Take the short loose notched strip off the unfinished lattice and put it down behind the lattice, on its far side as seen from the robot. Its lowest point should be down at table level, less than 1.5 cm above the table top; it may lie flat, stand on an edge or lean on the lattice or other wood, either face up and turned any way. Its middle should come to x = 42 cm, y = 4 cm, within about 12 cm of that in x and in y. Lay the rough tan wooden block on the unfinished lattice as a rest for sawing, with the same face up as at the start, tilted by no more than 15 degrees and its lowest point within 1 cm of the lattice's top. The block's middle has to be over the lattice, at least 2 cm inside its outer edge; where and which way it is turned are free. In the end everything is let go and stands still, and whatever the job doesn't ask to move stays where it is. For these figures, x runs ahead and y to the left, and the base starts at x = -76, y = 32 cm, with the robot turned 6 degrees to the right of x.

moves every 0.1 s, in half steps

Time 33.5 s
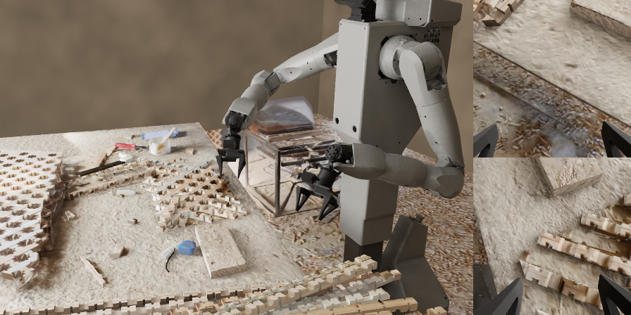C520 R492686710492576436401500512063e535631846 L556689636454576455431500572089e681679687 E500558

B520500500
B520500500
B520500500
B520500500
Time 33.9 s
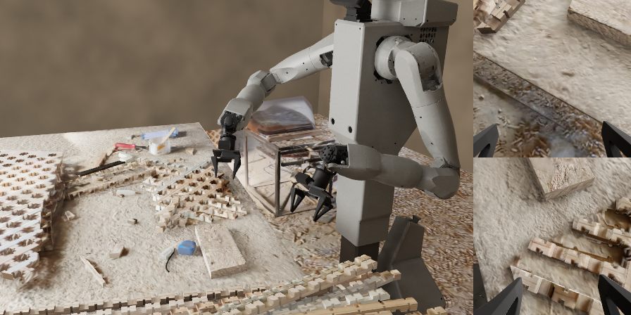C520 R488686709492576436401500512063e531631844 L552689634454576455431500572089e677679686 E500558

B520500500
B520500500
B520500500
B520500500
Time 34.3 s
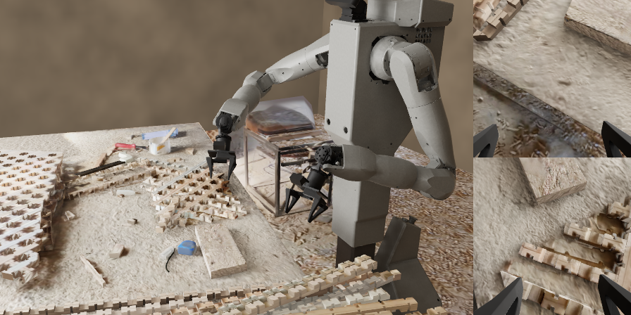C520 R483686707492576436401500512063e526631842 L547689632454576455431500572089e672679684 E500558

B521500500
B521500500
B521500500
B520500500
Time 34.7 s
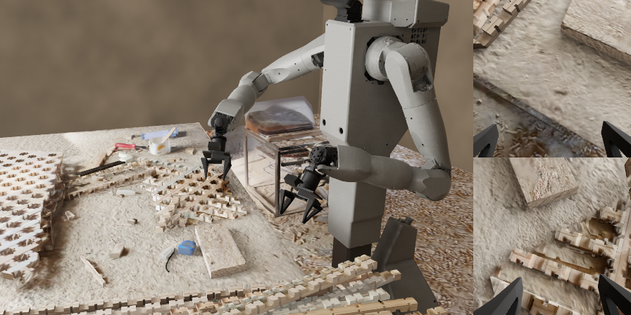C520 R479686705492576436401500512063e521631840 L543689630454576455431500572089e668679682 E500558

B520500500
B520500500
B520500500
B520500500
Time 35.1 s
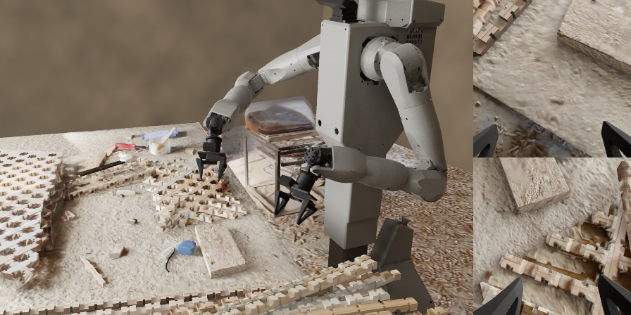C520 R474686703492576436401500512063e517631839 L538689629454576455431500572089e663679680 E500558

B520500500
B520500500
B521500500
B521500500
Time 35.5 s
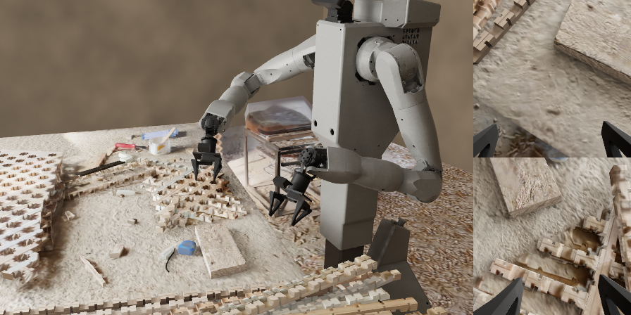C520 R470686701492576436401500512063e512631837 L534689627454576455431500572089e659679678 E500558

B521500500
B520500500
B520500500
B520500500
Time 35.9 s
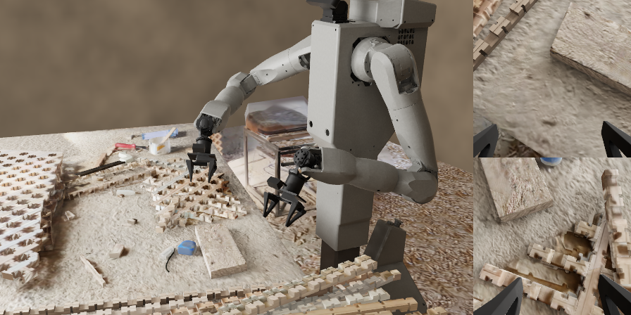C520 R466686699492576436401500512063e508631835 L530689625454576455431500572089e655679676 E500558

B520500500
B520500500
B520500500
B520500500
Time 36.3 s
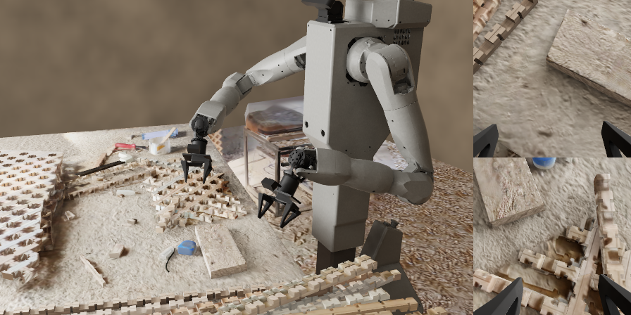C520 R461686697492576436401500512063e503631833 L525689623454576455431500572089e650679674 E500558

B521500500
B521500500
B521500500
B520500500
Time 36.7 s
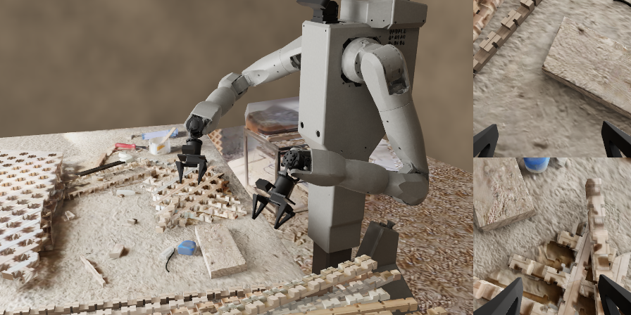C520 R456686695492576436401500512063e499631831 L520689621454576455431500572089e645679672 E500558

B520500500
B520500500
B520500500
B520500500
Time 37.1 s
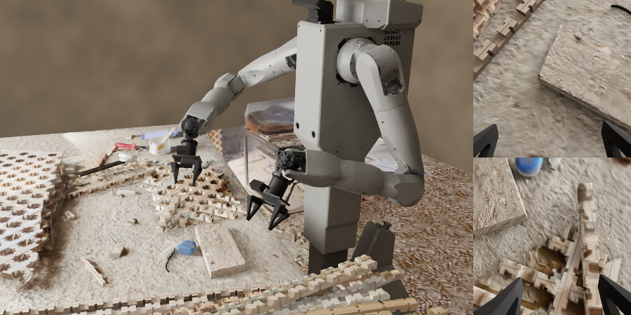C520 R452686694492576436401500512063e494631829 L516689619454576455431500572089e641679671 E500558

B520500500
B520500500
B521500500
B521500500
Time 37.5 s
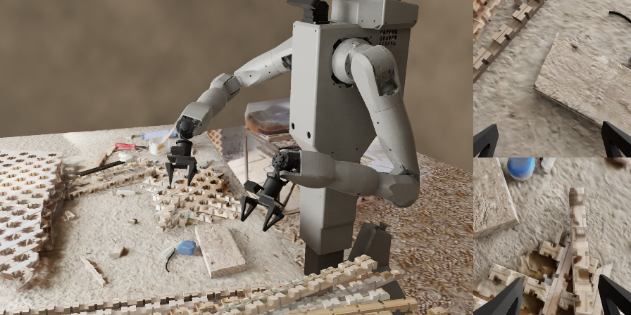C520 R448686692492576436401500512063e490631828 L512689618454576455431500572089e637679669 E500558

B521500500
B515500500
B510500500
B505500500
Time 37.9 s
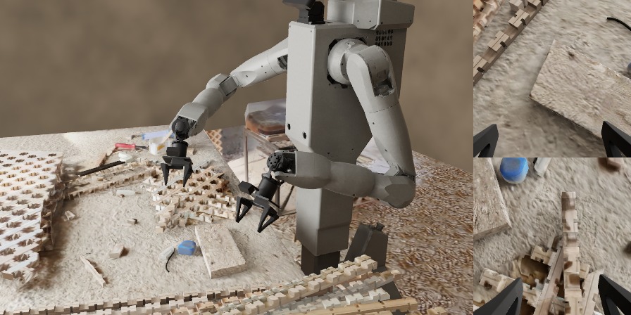C520 R444686690492576436401500512063e486631826 L508689616454576455431500572089e633679667 E500558

hold
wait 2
R493516497
R485532494
R479554489
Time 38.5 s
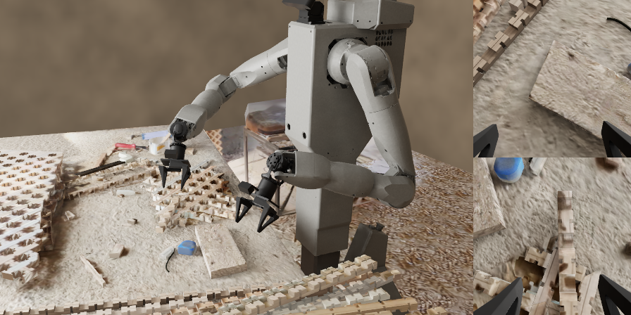C520 R441689690492576435401499512063e486632824 L508689616454576455431500572089e633679667 E500558

R476564484
R478558485
R483560484
R482564486
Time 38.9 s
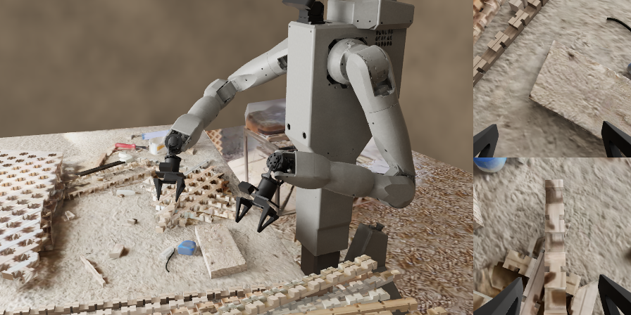C520 R437699687492576435401499512063e486635819 L508689616454576455431500572089e633679667 E500558

R490560487
R502550490
R507530494
R505516498
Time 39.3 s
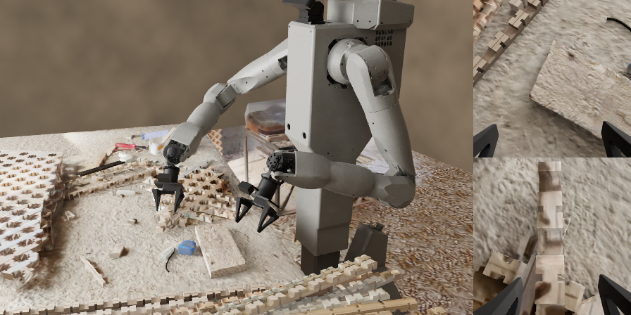C520 R436709685492576435401500512063e486639815 L508689616454576455431500572089e633679667 E500558

R502508501500498500460
R499504502502500501460
R500502500500500500460
R503500499500500500473
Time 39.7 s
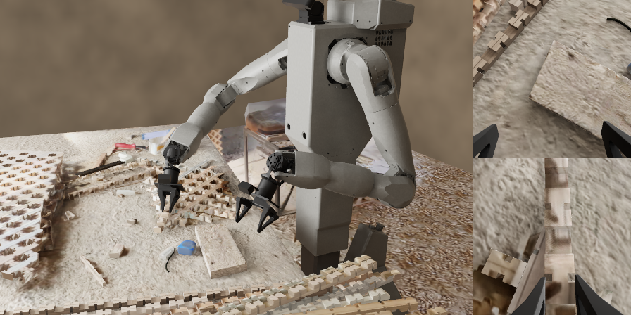C520 R436710685492576436401500511024e486639815 L508689616454576455431500572089e633679667 E500558

R503500499500500500478
R501500498500500500478
R500500500500500500478
R500488500
R500476500
R499448502
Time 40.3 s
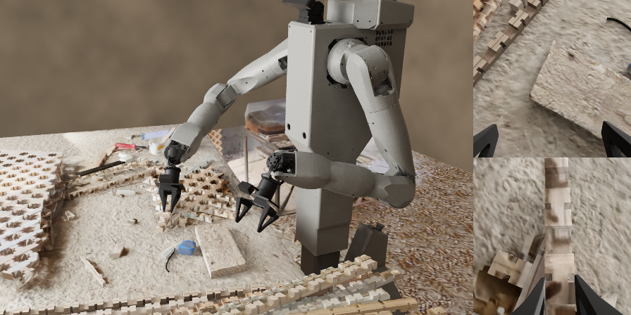C520 R438709685493577436401500510024e486639815 L508689616454576455431500572089e633679667 E500558

R499426502
R490440504
R486468503
R494496504
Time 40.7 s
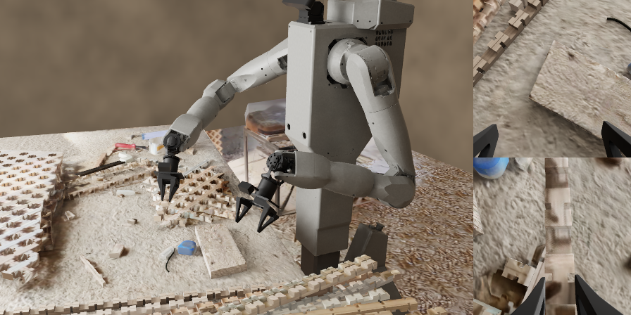C520 R436698684492576435401499511024e485636817 L508689616454576455431500572089e633679667 E500558

R501502503
R501502503
R500502504
R498502504
R499500502
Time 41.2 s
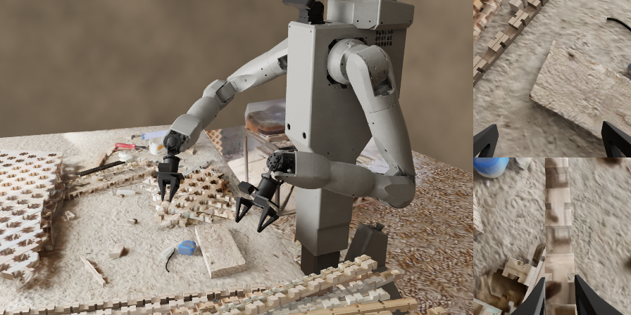C520 R436699685492576435401499511024e485636817 L508689616454576455431500572089e633679667 E500558

hold
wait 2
R483500504500504500490 L501500503500502500500
R469500507500506500490 L500500504500504500500
R444502509500512500490 L501502509500510500500
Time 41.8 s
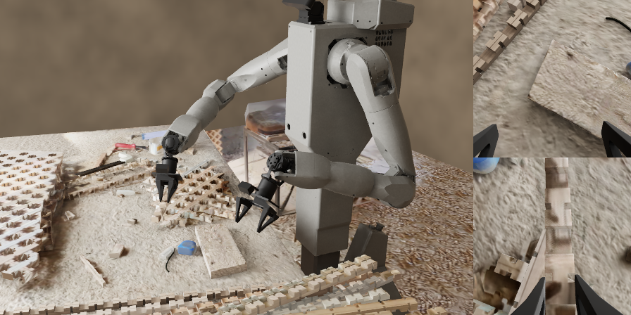C520 R433701687491577436401500514024e485636816 L507689616453576456432500573089e633679667 E500558

R430500508500516500490 L503504510500512500500
R429496505500516500490 L505504509500512500500
R433494500498514499490 L503504514500514500500
R430496502497516501490 L503506519500516500500
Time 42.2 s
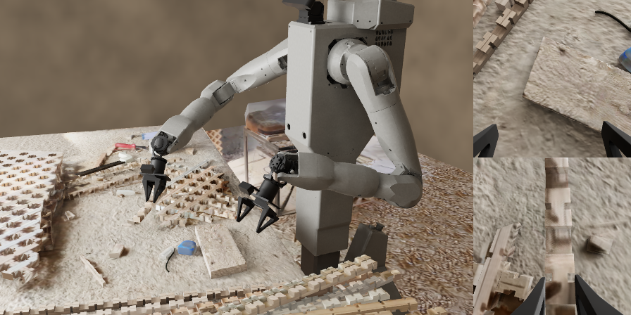C520 R420702690485577438403501525024e484636814 L508690618449576461438499579089e638677661 E500558

R426496502499516502490 L505506515500516500500
R423496503499516502490 L505506513498516499500e535472436
R422492500497518501490 L503504514498516499500e533466425
R422490500497518501490 L503502514498518499500
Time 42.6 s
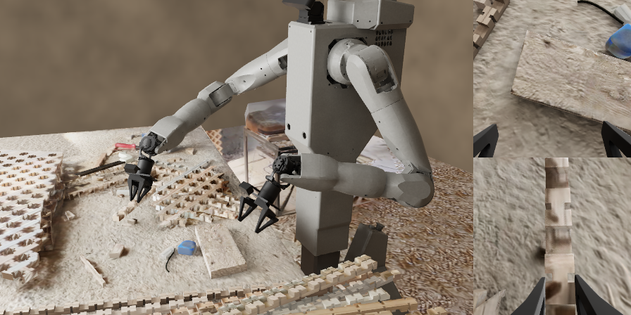C520 R404702692477577441407501537024e482636808 L508691622445577467448500585089e643672650 E500558

R426500502498516499490 L504502512498520499500
R426506502500516500490 L504506517500520500500e528456421
R440504499499512502490 L504506517500516500500e524454421
R463516491497508501490 L505506513498518499500e521450418
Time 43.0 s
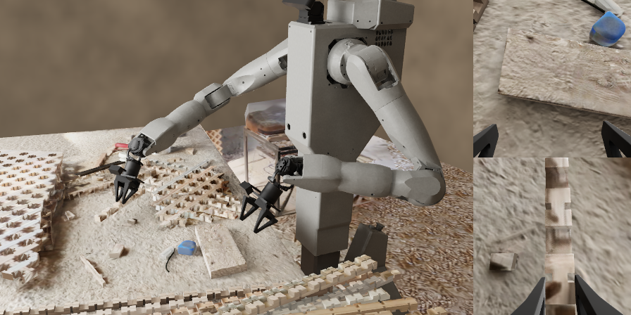C520 R391705695471578444411500546024e480637802 L508693625441577474458499591089e647665638 E500558

R478528491 L505502509498516499500
R487534490 L504502510498514499500
R493522491499502502490 L504504512500510500500e507460442
R499520493 L503504514502508501500e502456436
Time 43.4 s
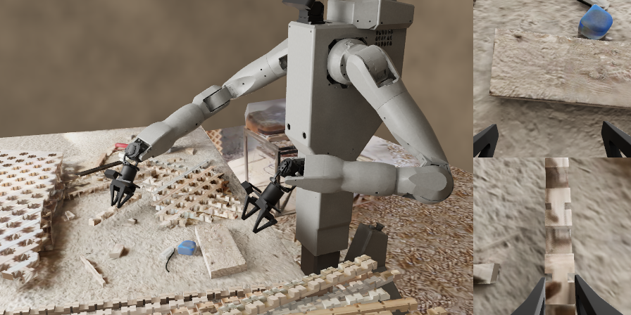C520 R388709695469576443413501549024e480638797 L509694629439577480466498594089e649659629 E500558

R501518492 L501500503498508499500
R503520493 L497492492496506500500
R502518494 L496494500499506502500e495470459
R503514493 L500498506501506503500e497466455
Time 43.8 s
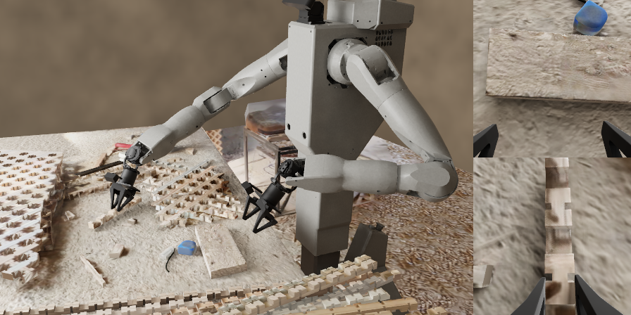C520 R387713694468576444413500549024e481639796 L509695629439577482470499595089e649654621 E500558

R503512493 L502498501498506499500
R504512491 L497494497497504501500
R503512493 L495498507501506503500e494478472
R503508493500498500530 L498498504e496478472
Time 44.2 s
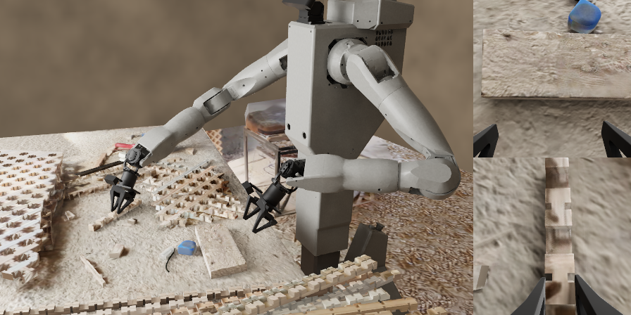C520 R387715694468576443413500549025e481640795 L510695630438577484474499596089e649650616 E500558

R503502493500498500530 L501496498
R503500493500498500525 L498494495
R503500493500498500506 L497498501
R502500494
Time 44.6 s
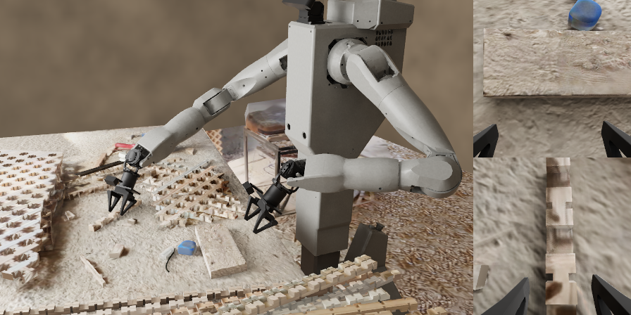C520 R387715694469576443413501549052e481640794 L510695629438577484475500597089e649647613 E500558

R502500494 L497498503
L497498501
hold
hold
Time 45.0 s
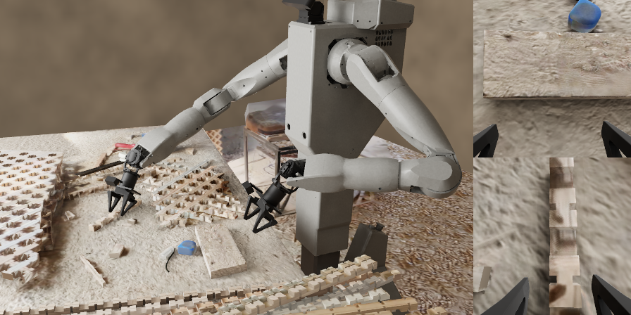C520 R388715693469576443412501548052e481640794 L509694629438576484474500597089e649648614 E500558

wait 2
R501492503
R501486503
R503470508
R503458514
R505448515502500501500
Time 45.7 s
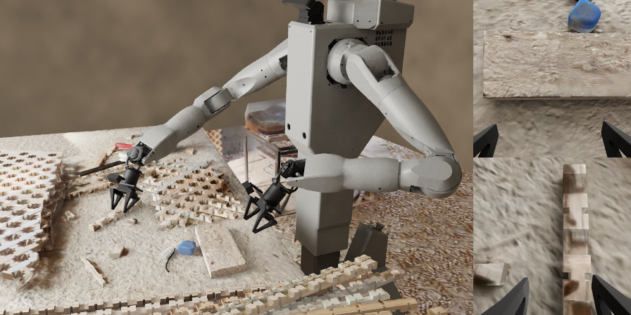C520 R391711693471577443411501546052e481639797 L509694629437576484474500597089e649648614 E500558

R508442512500498500500
R524444484501492498500
R534448464502488496500
R523466471501492498500
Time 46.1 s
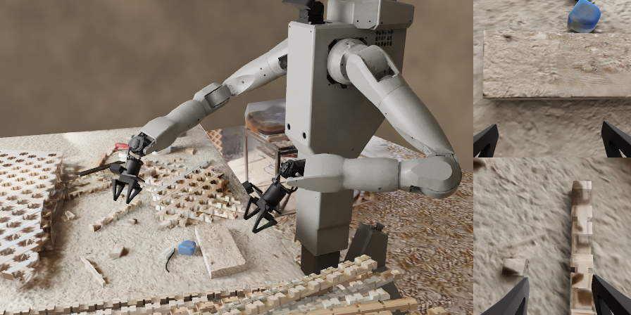C520 R394703692474578443410501543052e480636801 L509694629437576484474500597089e649648613 E500558

R530476458501490498500
R541488452503486497500
R551488445506484496500
R554484436504484495495
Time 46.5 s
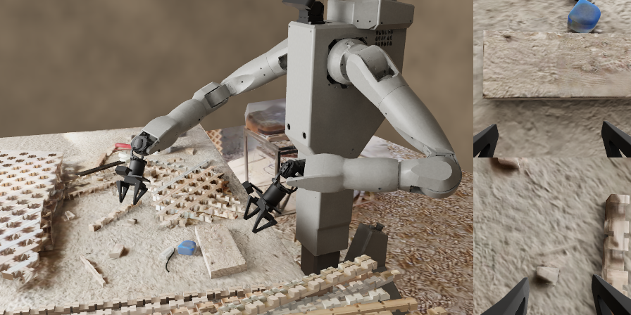C520 R403700683481580443406503534051e478635798 L509694629437576484474500597089e649648613 E500558

R551480434503482497495
R549482438503482499500
R530488463501490498500
R532492464502490496494
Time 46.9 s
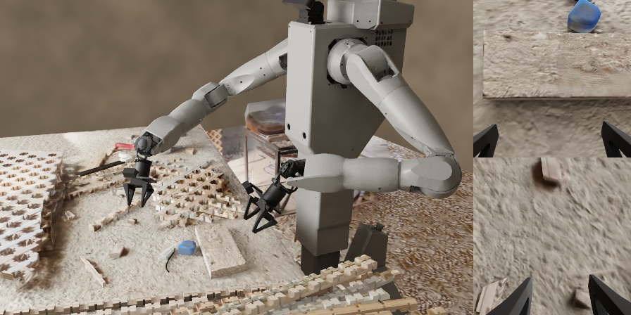C520 R412698672489581442403504524045e477634792 L509694629437576484474500597089e649648613 E500558

R543498459503486497494
R550496451505484498500
R536492461503490497500
R539490458502488496494
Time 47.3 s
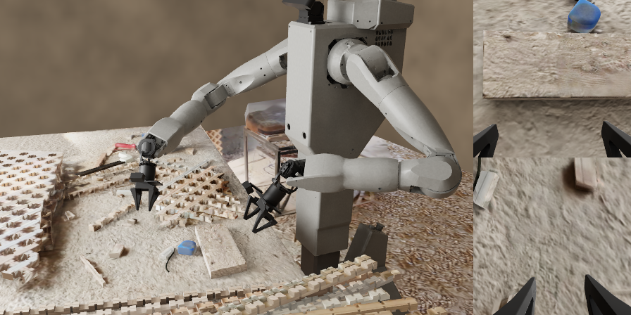C520 R419699665495583444402505517040e476633788 L509694629437576484474500597089e649648613 E500558

R544494455503486497493
R551496450505484498500
R536494461503488499500e489482474
R537490457501488498494e489480469
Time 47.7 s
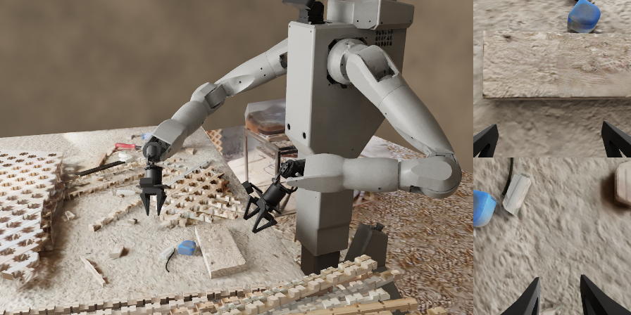C520 R430699657503584446400507506032e475632781 L509694629437576484474500597089e649648613 E500558

R541488454502486496494
R547490448503484497500
R531490461501490498500
R541492458502488496494
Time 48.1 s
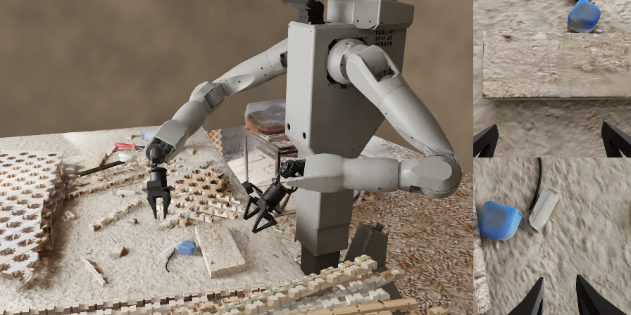C520 R438698648510585448401510497025e474629774 L509694629437576484474500597089e649648613 E500558

R548496457503486497494
R549496449505484498500
R536492461501490498500
R540490456501488498493
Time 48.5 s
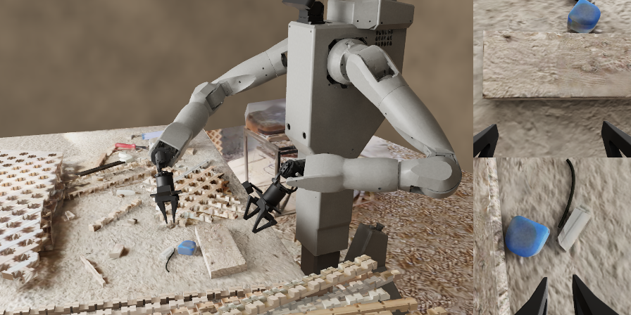C520 R447698641517586451402512488019e474628766 L509694629437576484474500597089e649648613 E500558

R546496456503486497493e496478453
R547496450505484498500e498474441
R533484455501488498500
R539482451499488497496
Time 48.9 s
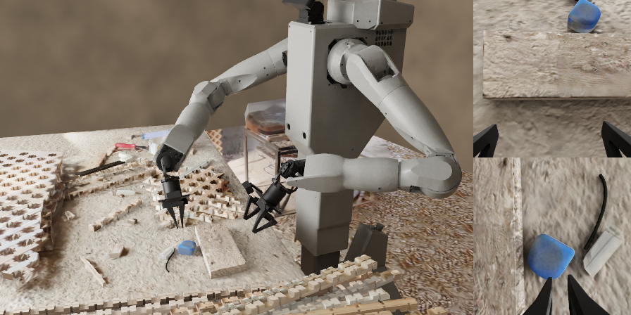C520 R455699633523587455403515479012e474625758 L509694629437576484474500597089e649648613 E500558

R542492455503486497500
R542498455503486497500
R535496462503490499500
R533492466501490498500
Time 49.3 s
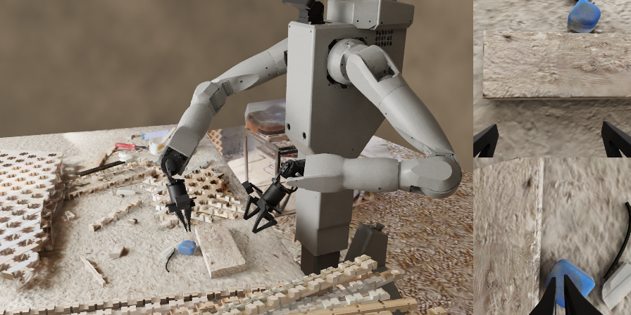C520 R463698626528587459406517471007e476624750 L509694629437576484474500597089e649648613 E500558

R526494474501492498500
R519496475502494501500
R517496479502494501500e514508477
R513498484e512510481
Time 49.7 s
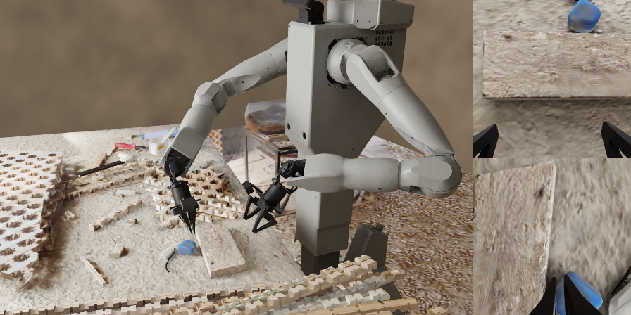C520 R466698622530588462407517467007e477623744 L509694629437576484474500597089e649648613 E500558

R515496485499498497500
R515502489502496496494
R513502490502496496494
R513498488
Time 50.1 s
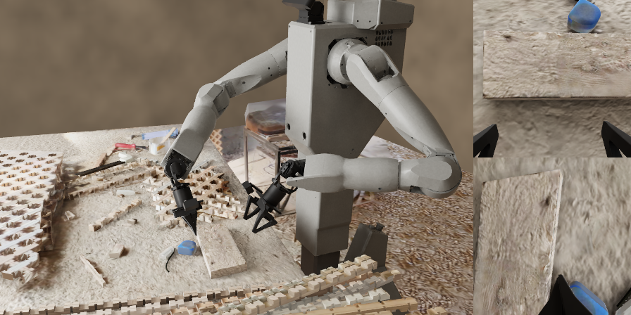C520 R468698620532587463408519465000e479624742 L509694629437576484474500597089e649648613 E500558

R513496488
R507498494
R502498496
hold
